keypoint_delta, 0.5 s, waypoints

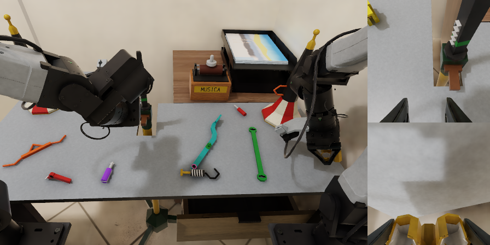R 381 428 381, 42 89 -20, 42 0 91, 60. L -140 346 426, -4 66 75, 100 0 5, 34. Camera 465, 2 66 75, 100 -3 0

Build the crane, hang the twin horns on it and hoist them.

R435467543474517549457512464 L454469488499491508491494502
